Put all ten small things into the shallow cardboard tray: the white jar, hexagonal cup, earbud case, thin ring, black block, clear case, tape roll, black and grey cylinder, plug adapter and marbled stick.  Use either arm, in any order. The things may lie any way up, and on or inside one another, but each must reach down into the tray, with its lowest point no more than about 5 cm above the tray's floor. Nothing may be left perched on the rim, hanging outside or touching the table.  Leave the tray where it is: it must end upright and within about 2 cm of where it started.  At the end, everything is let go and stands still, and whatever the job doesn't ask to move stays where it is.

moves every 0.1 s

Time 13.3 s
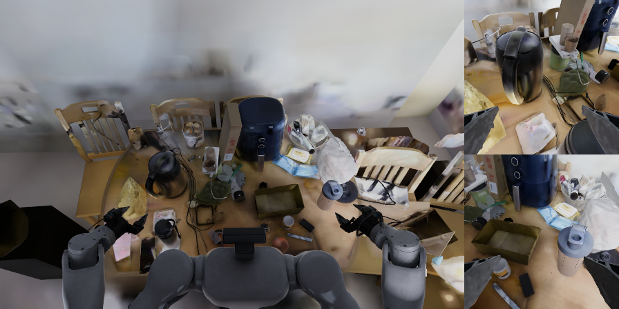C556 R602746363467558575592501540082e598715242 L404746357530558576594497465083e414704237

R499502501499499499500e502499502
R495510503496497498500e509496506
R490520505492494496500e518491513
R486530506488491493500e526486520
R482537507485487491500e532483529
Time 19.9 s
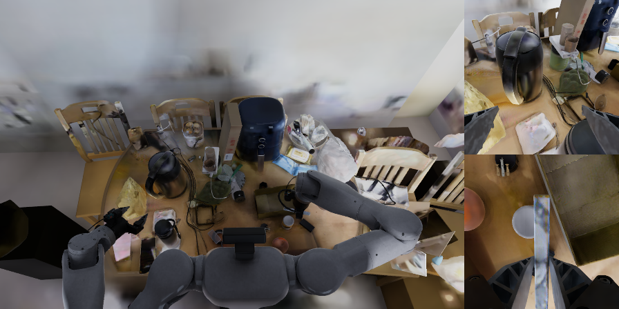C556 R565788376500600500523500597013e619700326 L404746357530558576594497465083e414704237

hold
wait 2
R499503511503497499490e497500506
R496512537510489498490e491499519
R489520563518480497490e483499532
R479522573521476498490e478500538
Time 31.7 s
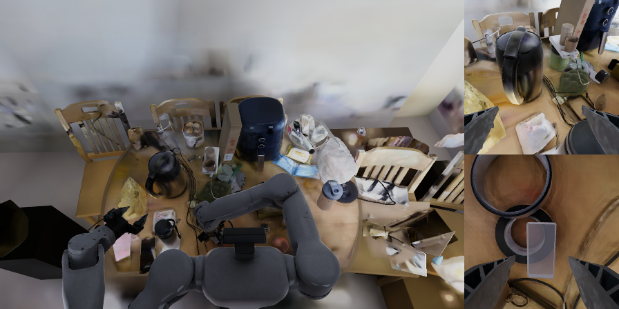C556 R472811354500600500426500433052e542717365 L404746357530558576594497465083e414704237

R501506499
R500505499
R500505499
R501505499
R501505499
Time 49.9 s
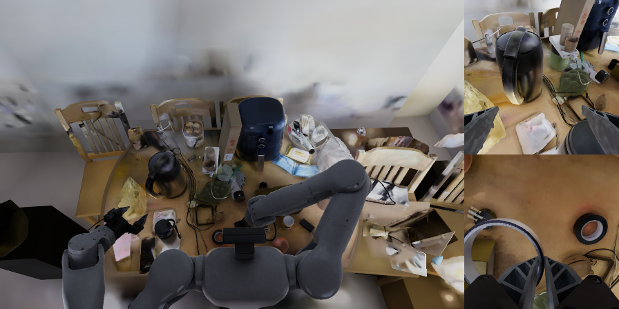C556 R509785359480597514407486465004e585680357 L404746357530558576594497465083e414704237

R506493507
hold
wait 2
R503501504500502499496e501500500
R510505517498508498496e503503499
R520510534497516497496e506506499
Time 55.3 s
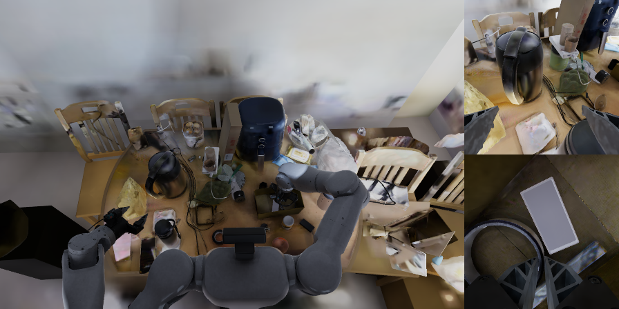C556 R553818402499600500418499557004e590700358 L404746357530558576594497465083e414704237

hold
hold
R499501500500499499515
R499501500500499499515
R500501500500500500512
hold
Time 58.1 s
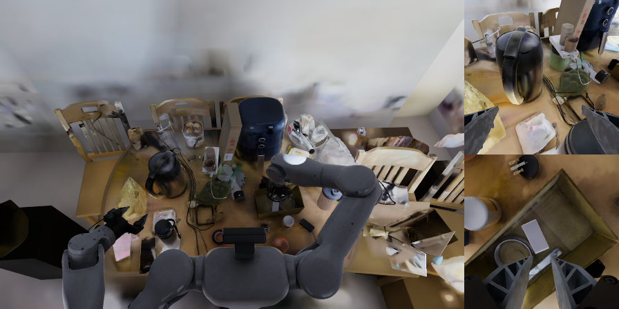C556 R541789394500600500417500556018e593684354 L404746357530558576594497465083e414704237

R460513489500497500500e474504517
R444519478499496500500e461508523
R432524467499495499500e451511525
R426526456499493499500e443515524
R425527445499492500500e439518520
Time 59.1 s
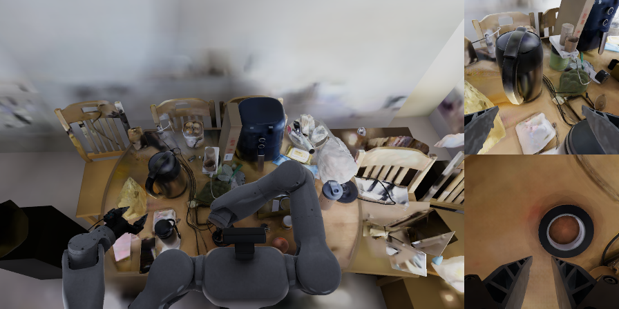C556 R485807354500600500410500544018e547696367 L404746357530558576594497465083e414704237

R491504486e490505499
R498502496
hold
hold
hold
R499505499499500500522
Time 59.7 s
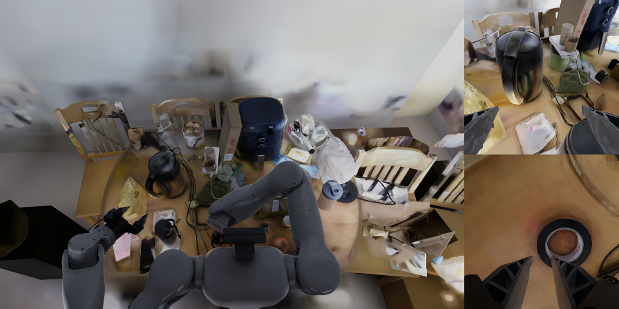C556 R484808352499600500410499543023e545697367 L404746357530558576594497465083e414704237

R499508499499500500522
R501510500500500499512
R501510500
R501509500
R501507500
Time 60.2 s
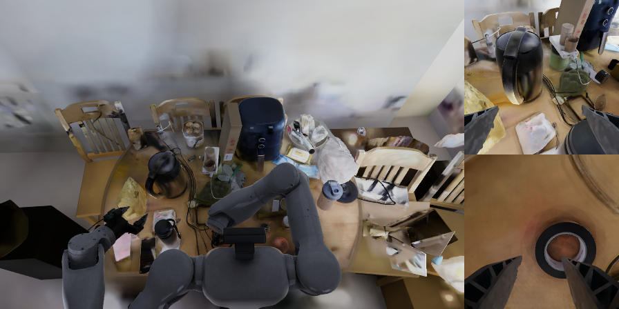C556 R484812352500600500410500543039e543700367 L404746357530558576594497465083e414704237

R501506500
R501506500
R501506500
R501506500
R501505500
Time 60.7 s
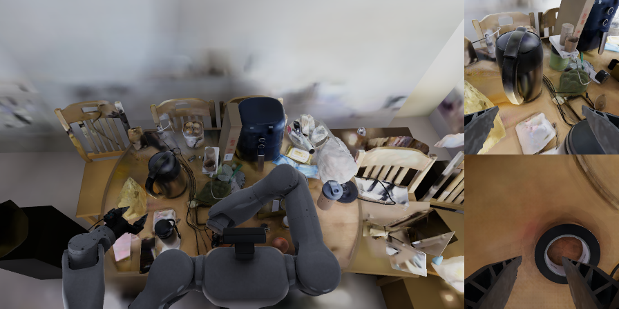C556 R484814352500600500410500543039e543701367 L404746357530558576594497465083e414704237

R501505500
R500505501
R501505501
R501505500
R501505500
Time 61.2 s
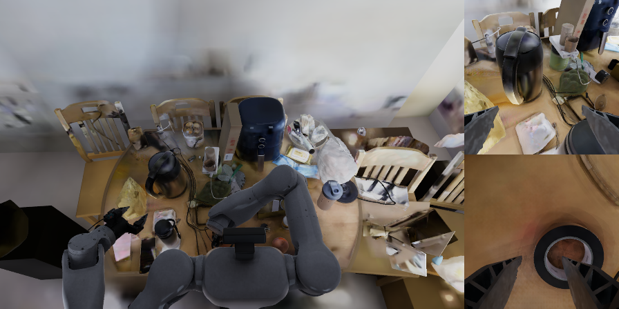C556 R484816352500600500410500543039e542703367 L404746357530558576594497465083e414704237

R501504500
R501504500
R501505500
R501505501
R501504501
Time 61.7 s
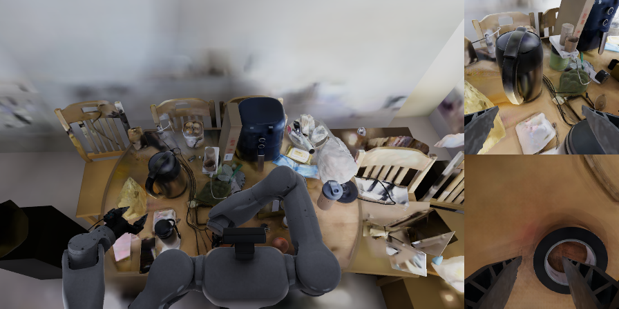C556 R484818352500600500410500543039e542704367 L404746357530558576594497465083e414704237

R501503500
hold
hold
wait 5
R500500501500500500460
R500500501500500500460
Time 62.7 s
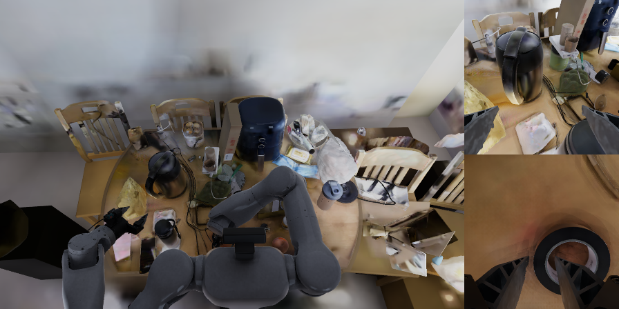C556 R484818352500600500410500543019e542704367 L404746357530558576594497465083e414704237

R500500500500500500475
R500500500500500500487
R500500500500500500487
R500500500500500500487
R500486500
R501472500
R511463512
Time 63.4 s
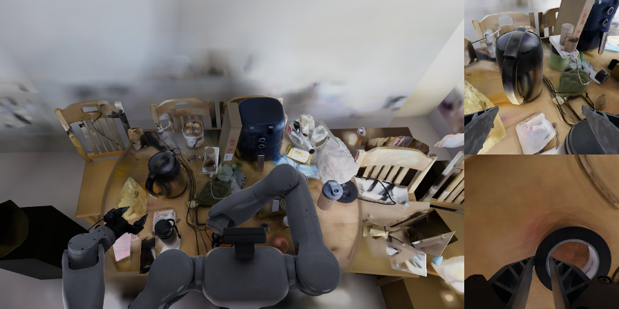C556 R485812351501600499410501543013e545700367 L404746357530558576594497465083e414704237

R524462523
R532463530
R534465531
R532469530
R530472528
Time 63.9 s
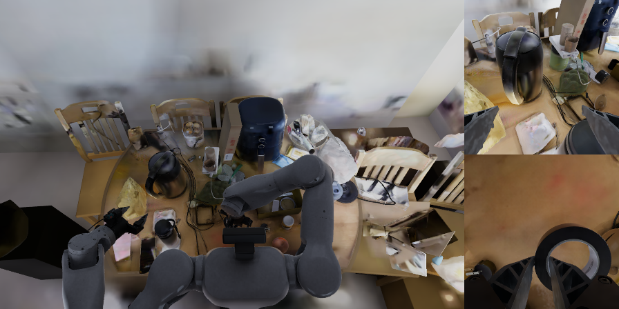C556 R500796364500600499410501543013e560685366 L404746357530558576594497465083e414704237

R517483517
R506493507
R501498500
hold
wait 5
R508501509500506500490e507500499
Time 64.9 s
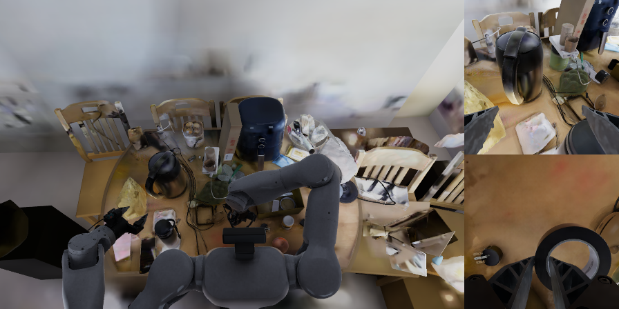C556 R503793367500600500410500544013e566682364 L404746357530558576594497465083e414704237

R529502532500521500490e523501495
R556504557501538500490e541502490
R575505565501546500490e550503485
R578506554501543500490e546504483
R559504535501530500490e532503486
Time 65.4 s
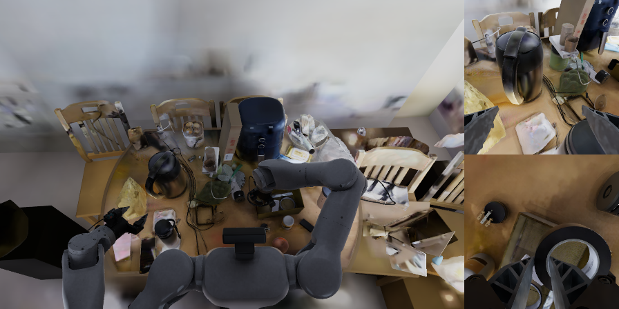C556 R531795391500600500453500588013e582683359 L404746357530558576594497465083e414704237

R527502515501513500490e514501493
R506500505501503500490
hold
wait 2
R502506500
R502512500
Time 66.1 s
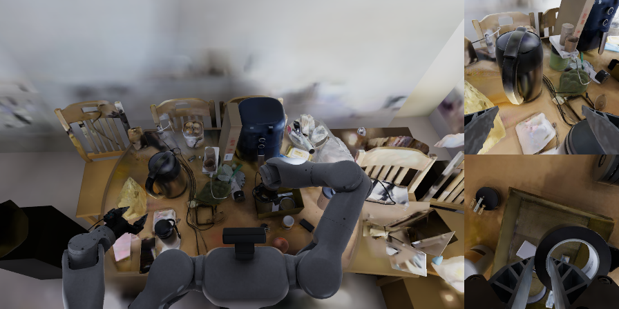C556 R535796394500600501459499591013e586684358 L404746357530558576594497465083e414704237

R503517498
R502515498
R501514498
R500515499
R500516499
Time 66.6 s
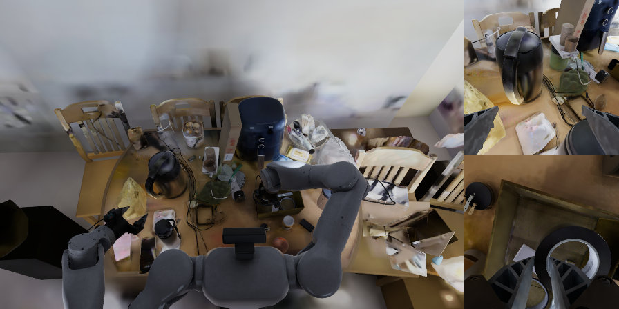C556 R536803393500600501460499591013e585688360 L404746357530558576594497465083e414704237

R500515499
R500513499
R500512499
R500511499
R500511499
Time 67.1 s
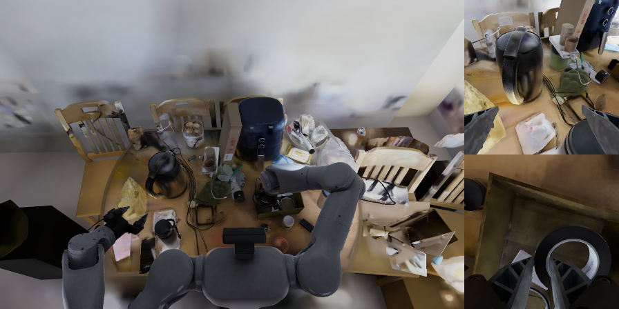C556 R536809393500600501460499591013e583691361 L404746357530558576594497465083e414704237

R500507499
R500506499
R500507499
R500508499
R500507499
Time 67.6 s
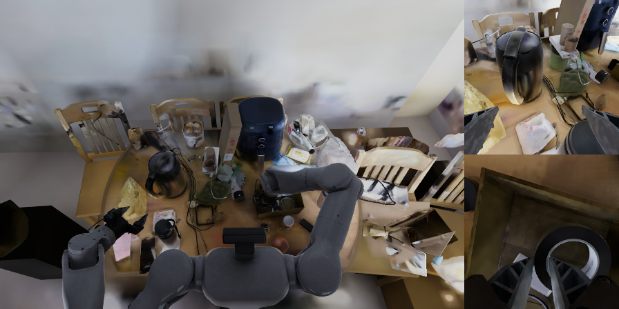C556 R536812393500600501460499591013e583693361 L404746357530558576594497465083e414704237

R500506500
R500506499
R500506499
R500506499
R500505500
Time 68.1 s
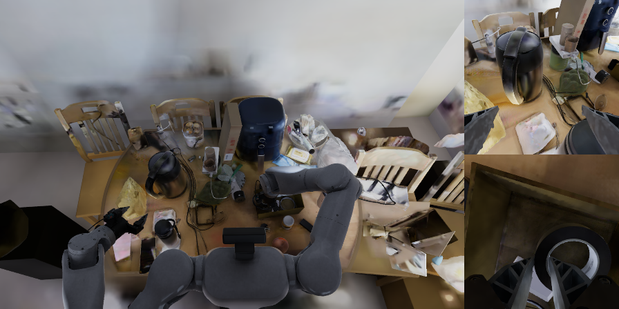C556 R536814393500600501460499591013e582695362 L404746357530558576594497465083e414704237

R500505499
R499505499
R500505499
R500505500
R500505500
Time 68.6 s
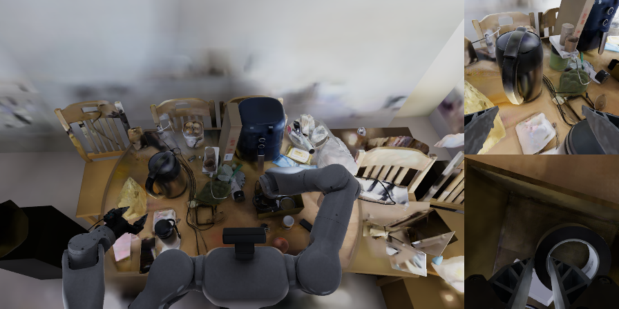C556 R536815393500600501460499591013e582696362 L404746357530558576594497465083e414704237

R500505499
R500505499
R500504499
R500503499
R500502500
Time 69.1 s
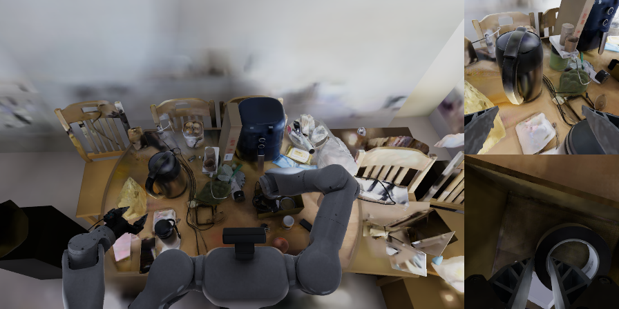C556 R536817393500600501460499591013e582697362 L404746357530558576594497465083e414704237

hold
hold
hold
hold
R500501499499500500514
R500500499499500500511
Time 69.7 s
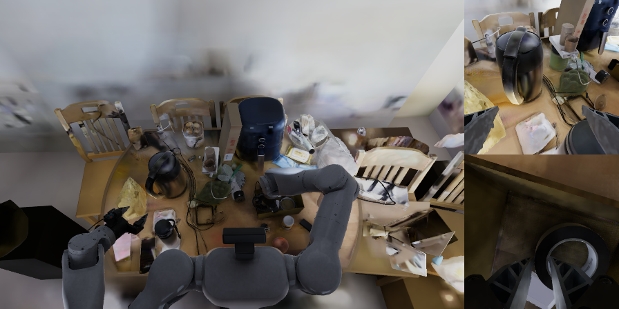C556 R536817393500600500459500591018e581697362 L404746357530558576594497465083e414704237

R500500500500501500508
hold
hold
hold
R499486499
R499471499
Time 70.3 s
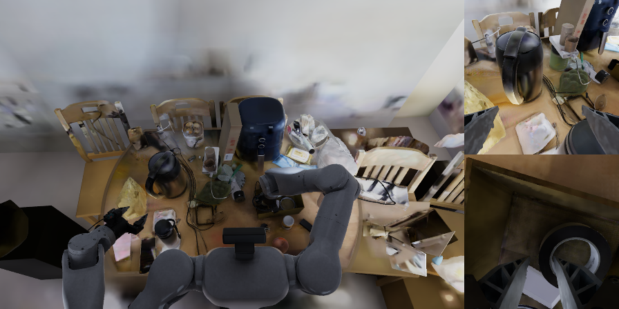C556 R536814392500600499460501592023e583695362 L404746357530558576594497465083e414704237

R500455503
R502446503
R513453498
R524464492
R520482493
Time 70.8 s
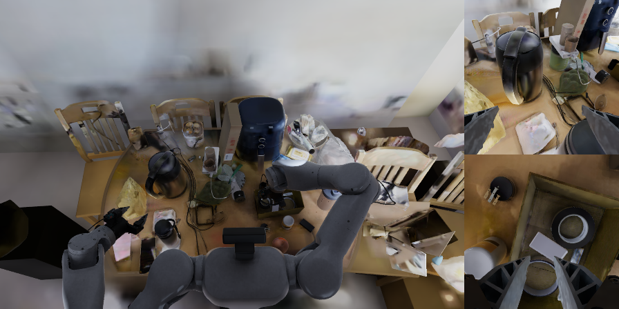C556 R542795390500600500460500592023e591682355 L404746357530558576594497465083e414704237

R507493499
hold
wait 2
R505499502501504501500e504499497
R518499504502515502500e515498488
R537499504504529503500e529499476
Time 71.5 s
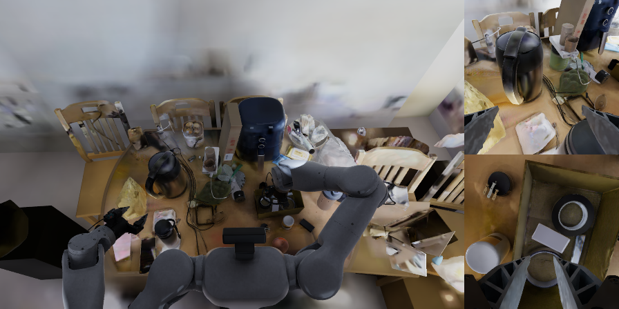C556 R547794391498600503475497597023e596681350 L404746357530558576594497465083e414704237

R553501500505540504500e540501464
R564504489504547503500e545505454
R565508476501548502500e544511449
R557511462497544501500e539516448
R543513456495537501500e531519452
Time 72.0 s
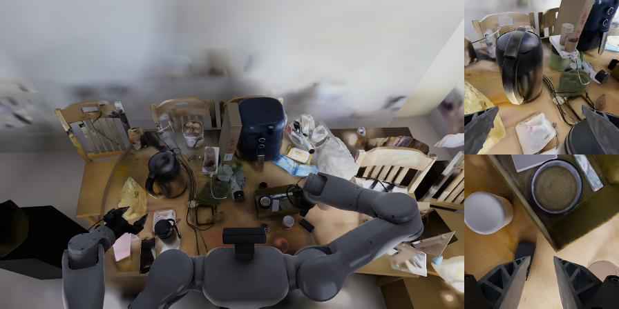C556 R578798380501600505551495586023e615685330 L404746357530558576594497465083e414704237

R526512459494527501500e522518461
R512507472495516501500e512513476
R503502489498506501500e505505490
hold
hold
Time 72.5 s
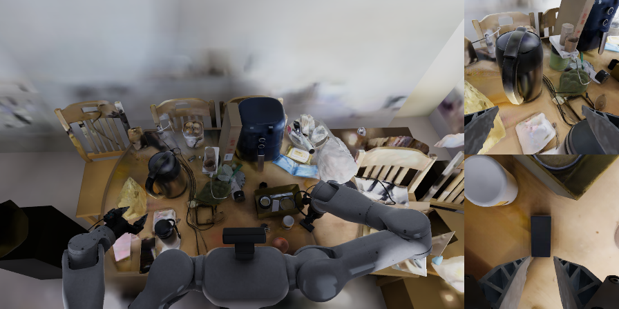C556 R583800371501600500567500574023e620690321 L404746357530558576594497465083e414704237

hold
hold
R499506500500500501529
R499512500500500501529
R500516499500500500517
R500511499e491490516
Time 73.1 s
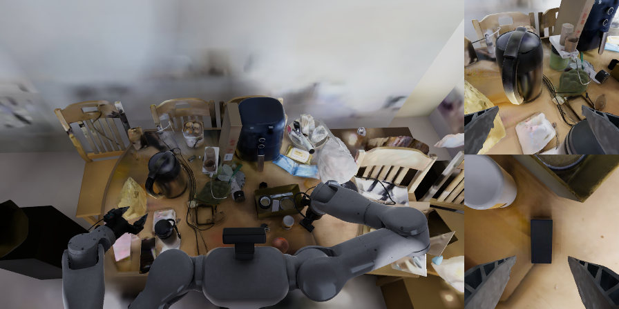C556 R582805371499600500567501574051e620690323 L404746357530558576594497465083e414704237

R500511499e490488518
R504511502
R502512500
R500512499
R500511500e493498513
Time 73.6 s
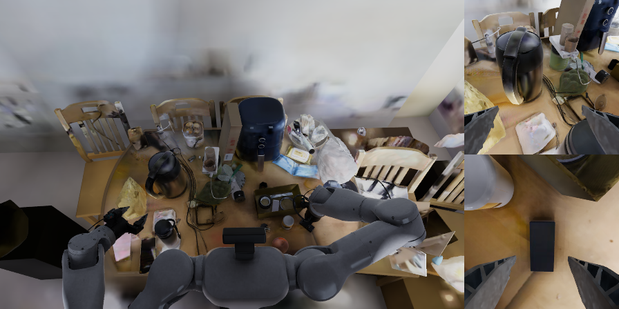C556 R582810371499600501567500574051e617688329 L404746357530558576594497465083e414704237

R500510500e492497513
R502509499
R501508499
R500507500
R500506501
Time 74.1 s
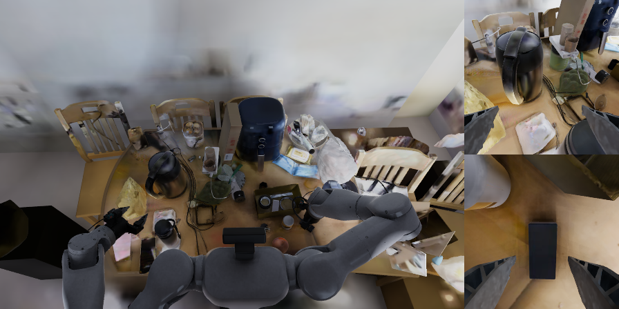C556 R582814371499600500567500574051e614689333 L404746357530558576594497465083e414704237

R500506501
R500506501
R500505501
R500504500
R500504501
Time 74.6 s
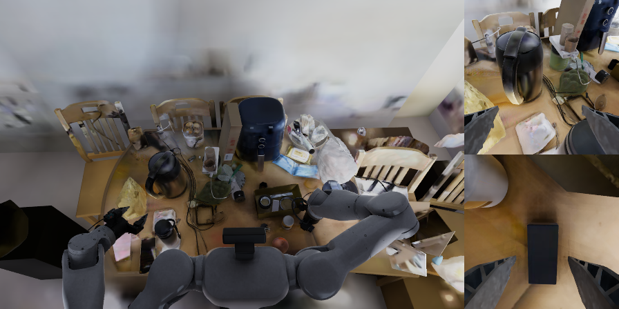C556 R582816370499600500567500574051e614690334 L404746357530558576594497465083e414704237

R500504501
R500504501
R500504501
R500504501
R500504501
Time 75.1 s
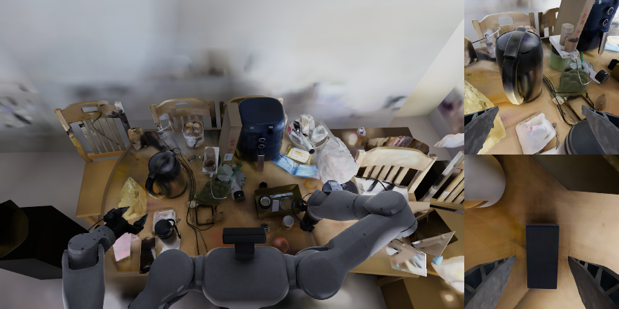C556 R582818370499600500567500574051e613691335 L404746357530558576594497465083e414704237

R499504501
R500504501
R500504501
R500502501
hold
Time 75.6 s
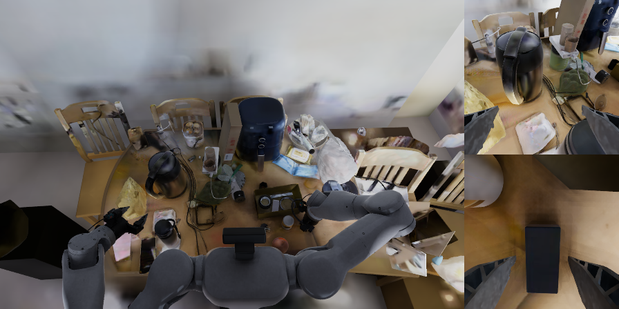C556 R582820370500600500567500574051e613691336 L404746357530558576594497465083e414704237

hold
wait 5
R500501501500500500460
R500501500500500500460
R500500500500500500462
R500500500500500500470
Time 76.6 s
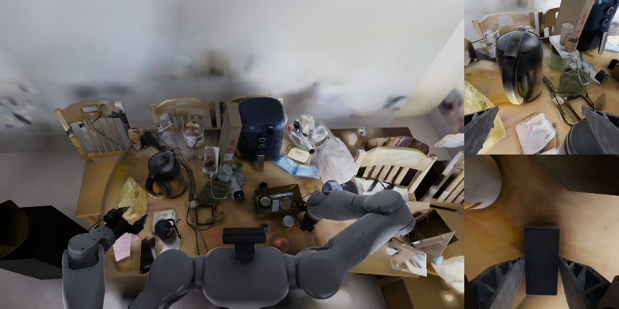C556 R582820371500600500567500574030e613691336 L404746357530558576594497465083e414704237

R500500500500500500470
R500500500500500500470
R500484500
R500468500
R494453505
R490445509
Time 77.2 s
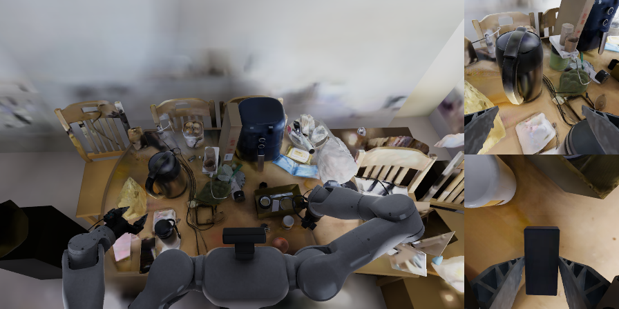C556 R581806370501600499567501574030e614685331 L404746357530558576594497465083e414704237

R475451520
R463459527e477469520
R462467526e469466529
R467470525502497498490
R482483515
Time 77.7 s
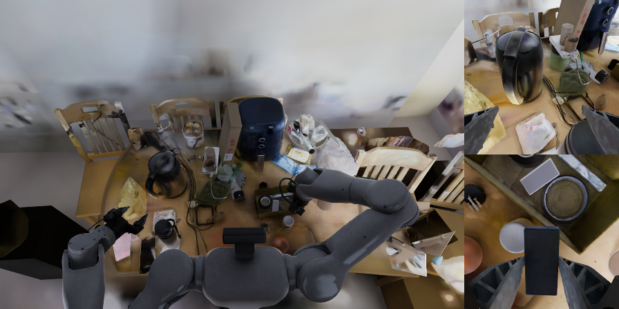C556 R565789381499600500568500574030e606673336 L404746357530558576594497465083e414704237

R495494506e491492505
Re495495502
hold
hold
hold
R498500506500500499490e494499506
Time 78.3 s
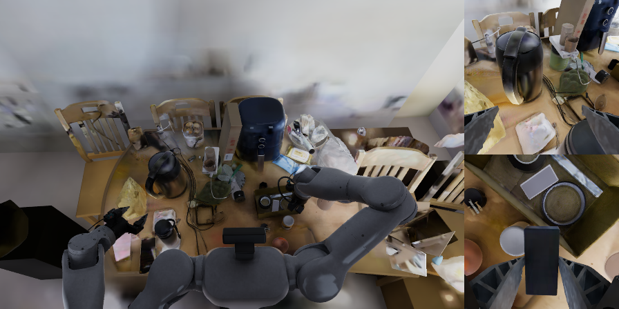C556 R565788382500600501567500574030e603672339 L404746357530558576594497465083e414704237

R490503521500499497490e481500522
R474509536500497496490e464504539
R453516541500494497490e450512548
R434522535500493500490e444519548
R429523522499493502490e449523538
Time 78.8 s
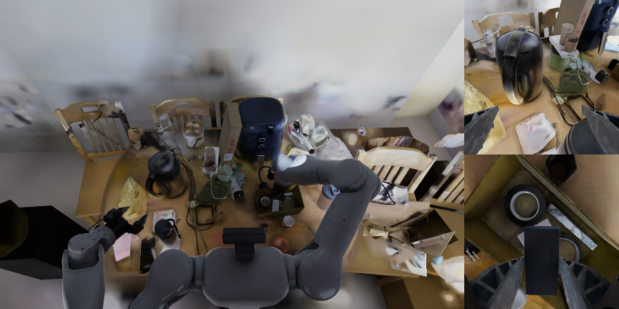C556 R544793399502600502563498578030e585676355 L404746357530558576594497465083e414704237

R447518509498494502490e464519524
R475510501498497501490e484510510
R494504499
hold
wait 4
R500506499
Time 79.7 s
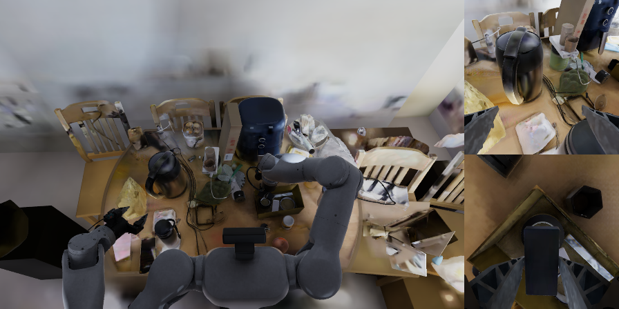C556 R534797400500600500560500580030e577680361 L404746357530558576594497465083e414704237

R500512499
R500515499
R501514499e488500504
R502513499e487498504
R503509500
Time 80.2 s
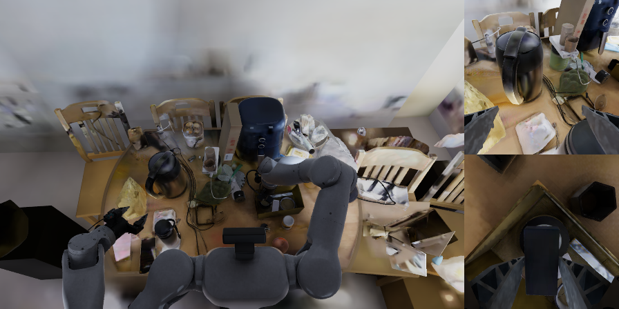C556 R534803399500600500560500580030e574682363 L404746357530558576594497465083e414704237

R501508501
R501509500
R502509500
R502509500
R502508500e493500502
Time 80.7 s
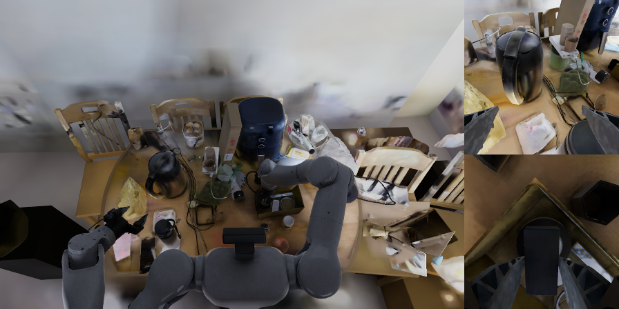C556 R534807399500600500560500580030e572685364 L404746357530558576594497465083e414704237

R502507500e492499502
R502505500
R501504501
R501505500
R501505500
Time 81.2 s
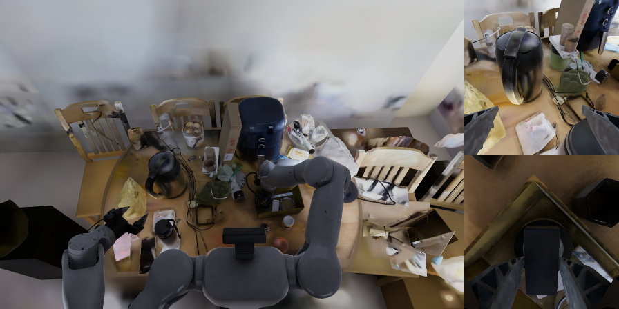C556 R534810400500600500560500580030e570685364 L404746357530558576594497465083e414704237

R502504500
R502504500
R502504500
R502505500
R502505500
